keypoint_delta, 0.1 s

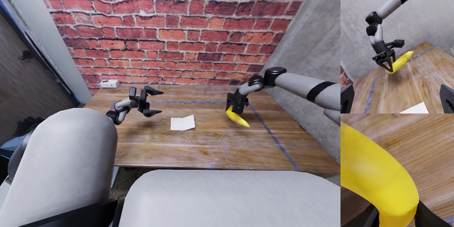R 345 440 451, -8 100 1, -91 -7 41, 35. L -47 323 389, 98 -12 -14, -7 48 -87, 89. Base. Camera 550, 0 72 70, 100 0 0

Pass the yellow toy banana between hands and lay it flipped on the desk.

R505520489483497539544503507 L500500500499501497500497504 B500500500
